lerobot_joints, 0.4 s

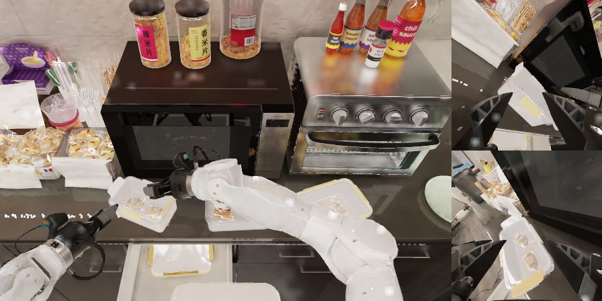R joints -17 -73 12 -83 109 33 -22, 510 195 119, 36 73 -58, 63 -65 -43, 76. L joints 142 -30 -127 -121 -112 16 3, 433 317 105, 87 -35 -35, 0 -71 70, 55. Camera 0 3 854, 66 1 -75, 2 -100 1
{"right_j1.pos": -17.5, "right_j2.pos": -73.2, "right_j3.pos": 11.7, "right_j4.pos": -83.3, "right_j5.pos": 109.4, "right_j6.pos": 33.1, "right_j7.pos": -22.3, "right_grip.pos": 100, "left_j1.pos": 142.4, "left_j2.pos": -30.0, "left_j3.pos": -126.6, "left_j4.pos": -121.4, "left_j5.pos": -111.7, "left_j6.pos": 16.4, "left_j7.pos": 2.6, "left_grip.pos": 72}

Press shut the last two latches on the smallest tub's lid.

{"right_j1.pos": -23.5, "right_j2.pos": -70.3, "right_j3.pos": 15.8, "right_j4.pos": -100.5, "right_j5.pos": 114.1, "right_j6.pos": 24.7, "right_j7.pos": -43.5, "right_grip.pos": 100, "left_j1.pos": 137.4, "left_j2.pos": -13.2, "left_j3.pos": -126.2, "left_j4.pos": -115.0, "left_j5.pos": -113.3, "left_j6.pos": 19.9, "left_j7.pos": 5.2, "left_grip.pos": 97}
